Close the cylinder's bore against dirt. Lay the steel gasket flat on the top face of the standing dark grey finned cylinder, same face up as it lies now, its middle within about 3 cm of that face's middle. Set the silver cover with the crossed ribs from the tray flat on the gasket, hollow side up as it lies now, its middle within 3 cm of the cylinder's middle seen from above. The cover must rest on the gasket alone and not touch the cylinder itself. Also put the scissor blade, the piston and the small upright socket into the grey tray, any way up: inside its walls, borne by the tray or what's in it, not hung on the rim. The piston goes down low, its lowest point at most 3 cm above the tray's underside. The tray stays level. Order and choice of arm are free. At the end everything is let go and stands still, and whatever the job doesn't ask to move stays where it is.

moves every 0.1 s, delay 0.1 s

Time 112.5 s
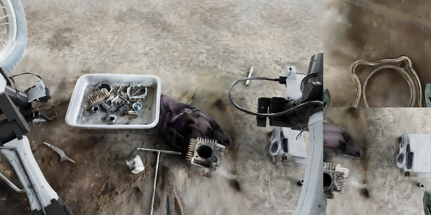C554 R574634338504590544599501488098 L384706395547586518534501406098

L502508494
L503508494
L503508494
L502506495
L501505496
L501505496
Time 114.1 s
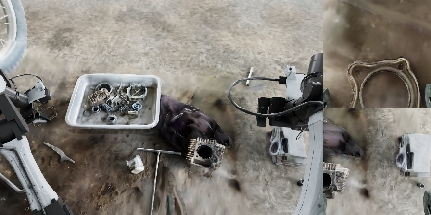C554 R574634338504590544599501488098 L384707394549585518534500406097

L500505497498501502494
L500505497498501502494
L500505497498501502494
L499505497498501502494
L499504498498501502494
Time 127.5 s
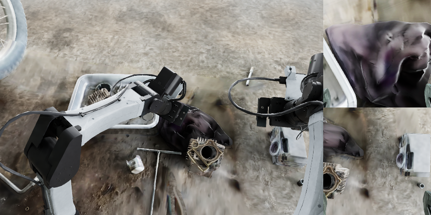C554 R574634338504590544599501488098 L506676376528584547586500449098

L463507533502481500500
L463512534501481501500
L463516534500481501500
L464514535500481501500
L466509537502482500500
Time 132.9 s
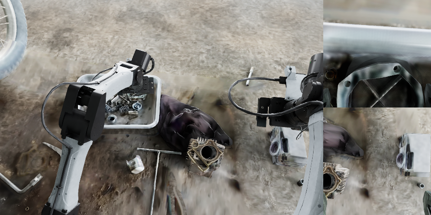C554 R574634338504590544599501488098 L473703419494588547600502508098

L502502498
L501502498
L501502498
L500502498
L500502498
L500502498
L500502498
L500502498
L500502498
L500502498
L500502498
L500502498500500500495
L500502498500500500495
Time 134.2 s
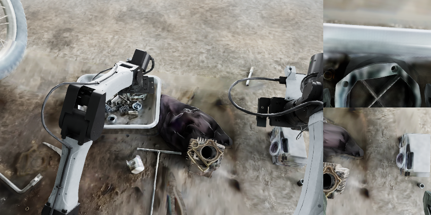C554 R574634338504590544599501488098 L473703419495588547600501507097

L500502498500499500490
L499502498500499500490
L499502499500499500490
L499501499500500501490
L499500499500500501490
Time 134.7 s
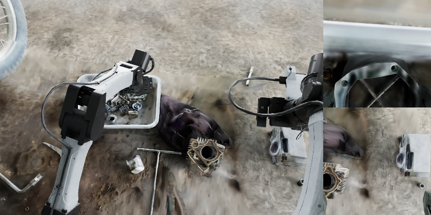C554 R574634338504590544599501488098 L474703418496589546600501507084

L499501499500500500495
L499501499500500500495
L500497500501500500495
L500493502501500500505
L500484501
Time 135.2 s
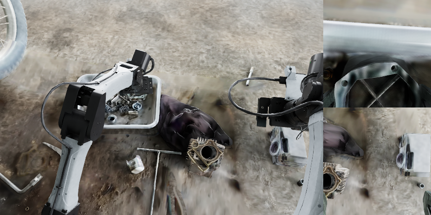C554 R574634338504590544599501488098 L474703418496588546600500507084

L500474502
L501462502
L503450506504501499500
L511445504507503498500
L517442501509505497500
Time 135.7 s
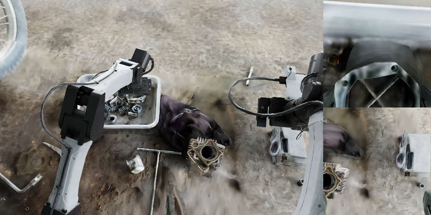C554 R574634338504590544599501488098 L472702414494592539600503507084

L523439492510508496500
L529436485510512496500
L532441478509514496500
L532448476508516497500
L530454474507517498500
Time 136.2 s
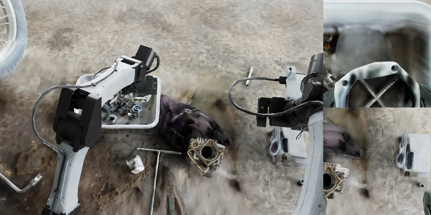C554 R574634338504590544599501488098 L480691407500591541600501498084

L530455475507517498500
L530454475508518498500
L531453474508519497500
L530452474508519497500
L530452474507520497500
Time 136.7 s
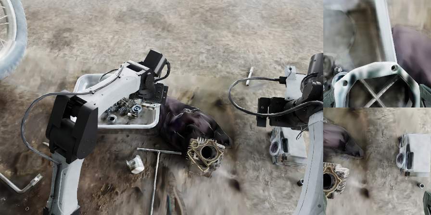C554 R574634338504590544599501488098 L491685394509591540598500479084

L529455472507520497500
L528458470506521498500
L529463468505521498500
L530467467505521498500
L530472466505521497500
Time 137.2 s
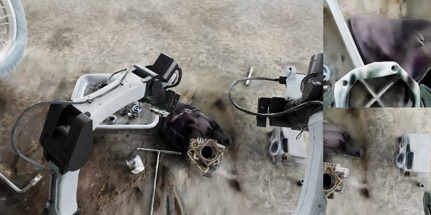C554 R574634338504590544599501488098 L501678382518591538590500457084

L529474466505521497500
L530474467505521497500
L531473468506521497500
L532473467506520496500
L531473467505520496500
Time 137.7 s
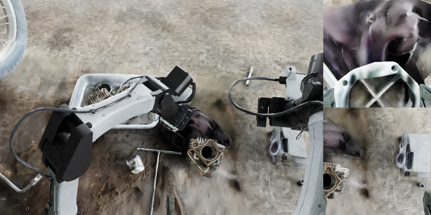C554 R574634338504590544599501488098 L512679367525592531578500437084

L531474468505519496500
L531474468505519496500
L530476467505518496500
L530477466504517496500
L530478467504516496500
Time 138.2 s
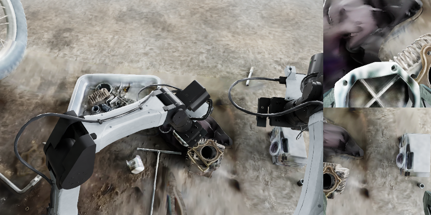C554 R574634338504590544599501488098 L524679353530592524563500422084

L528480470504514496500
L523479479504511496500
L520482484503509496500
L519484487503508496500
L520485489503508496500
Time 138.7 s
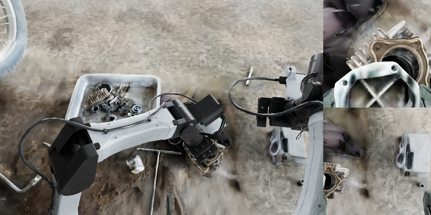C554 R574634338504590544599501488098 L531679341533592520552500415084

L519486491503507496500
L516489496504506496500
L514489500504504496500
L512491502504504496500
L510495502503504496500
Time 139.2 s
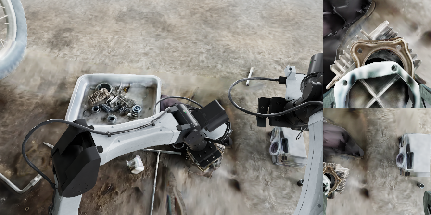C554 R574634338504590544599501488098 L533680338534592518549499413084

L509495501503504497500
L506498500503504498500
L507499500503504498500
L506499500502503499500
L504499499502503499500
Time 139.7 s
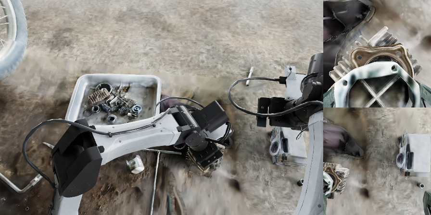C554 R574634338504590544599501488098 L535680339536591519549499413084

L504498499502503499500
L504498499502503500500
L503498499502503500500
L503498499502503500500
L503498499502503500500
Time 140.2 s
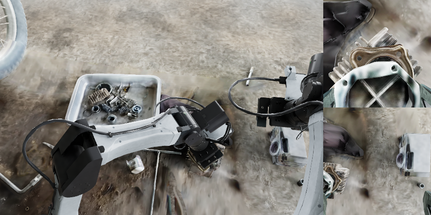C554 R574634338504590544599501488098 L535681339537591520548499412084

L503498499501503500500
L503498499
L503498499
L503498499
L503498499
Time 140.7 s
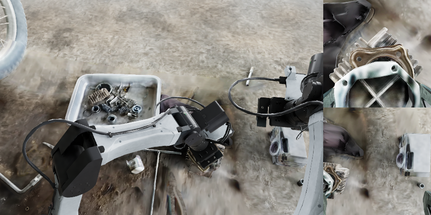C554 R574634338504590544599501488098 L535681339537591520547501411084

L503498499
L503498499500500499515
L502498499500500499515
L501497501500499499509
L500495505
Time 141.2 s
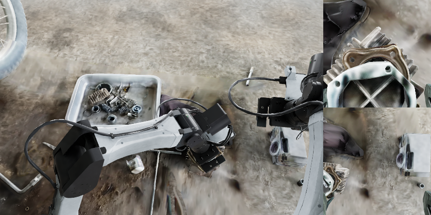C554 R574634338504590544599501488098 L536681337536591519545501411098

L499495505
L500495504
L501492503501499498500
L501489503501499497500
L502484504502499496500
L502480504502499495500
L495474503502495496500
L487469501501490498500
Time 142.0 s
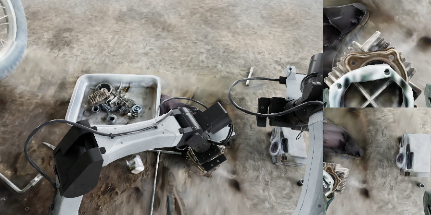C554 R574634338504590544599501488098 L537680338538591520545501411098

L475467500500483500500
L470466502500478500500
L466471503500474500500
L465478504500472501500
L463485505499471502500
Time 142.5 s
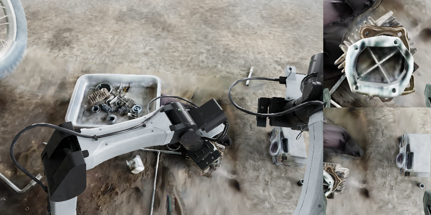C554 R574634338504590544599501488098 L527673336530593521560499420098

L461491505498470503500
L460497505498470503500
L459500505497470504500
L459503504497470504500
L460504503497470504500
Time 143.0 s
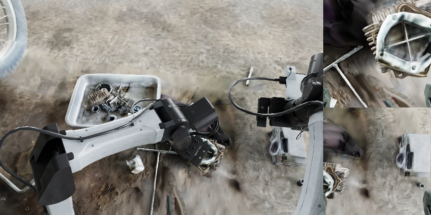C554 R574634338504590544599501488098 L516671335518596523582499443098

L460505502496470504500
L461505502496470503500
L461506502496470502500
L461507501495470502500
L461508500495470502500
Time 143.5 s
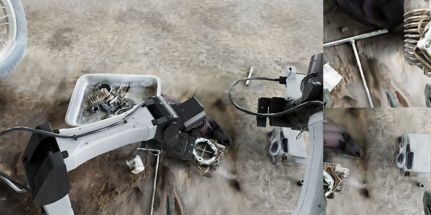C554 R574634338504590544599501488098 L504674335506598520596499473098

L462509498494471502500
L463511496493471501500
L463511495493472500500
L462513494492472500500
L462514494492472499500
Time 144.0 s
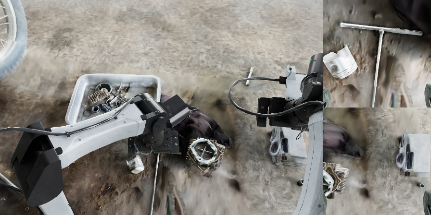C554 R574634338504590544599501488098 L492678336499599512600500506098

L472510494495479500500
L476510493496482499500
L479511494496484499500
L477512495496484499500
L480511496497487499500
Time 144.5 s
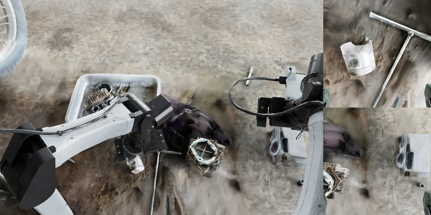C554 R574634338504590544599501488098 L483683335498600504595501530098

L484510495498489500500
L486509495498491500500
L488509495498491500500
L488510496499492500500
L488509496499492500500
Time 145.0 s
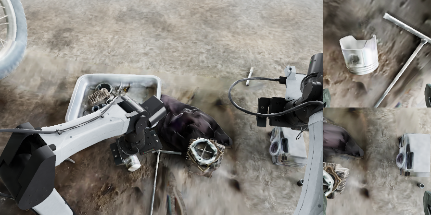C554 R574634338504590544599501488098 L480686335499600501592501539098

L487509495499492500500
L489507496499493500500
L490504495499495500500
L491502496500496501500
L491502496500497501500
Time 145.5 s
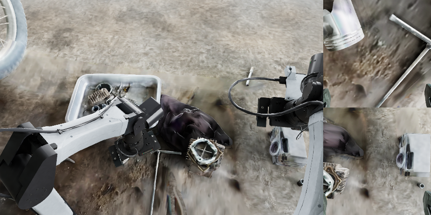C554 R574634338504590544599501488098 L479689335500600500590500544098

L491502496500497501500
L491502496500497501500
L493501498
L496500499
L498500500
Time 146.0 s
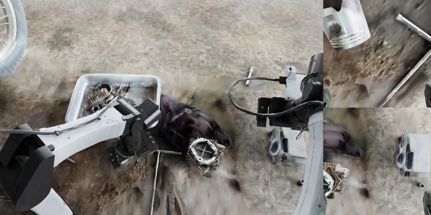C554 R574634338504590544599501488098 L477689334500600499589501546098

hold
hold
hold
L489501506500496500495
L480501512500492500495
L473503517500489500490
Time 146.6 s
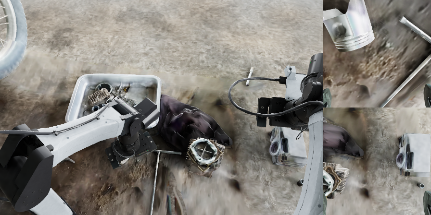C554 R574634338504590544599501488098 L475689334499600499587501549095

L472504518501490500490
L475508516500491500491
L479510513500493500500
L488516508500497500500
L494520503500499501500
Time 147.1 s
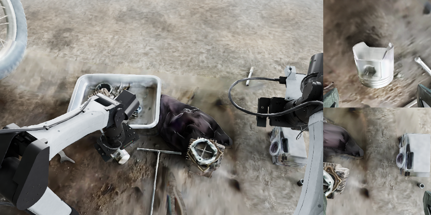C554 R574634338504590544599501488098 L464692341500600500577500564081

L498519499
L498518498498502502500
L498518499497502502500
L498516499497502502500
L498515498497502502500
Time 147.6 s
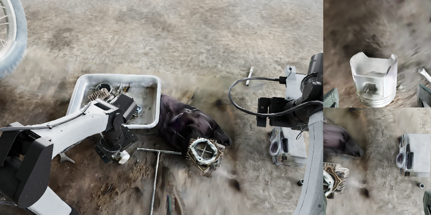C554 R574634338504590544599501488098 L464697342501600502576498565081

L499514498498502502500
L499514498497502502500
L499514498497502502500
L499515498497502502500
L499514498498502502500
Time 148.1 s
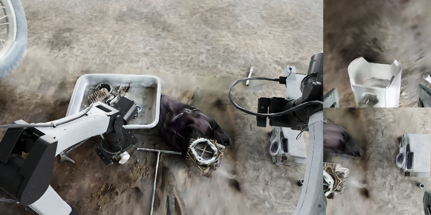C554 R574634338504590544599501488098 L464700342501600502576498565081

L499511498497502502500
L499508498497502502500
L499507499498502502500
L499506499498502502500
L499506499498502502500
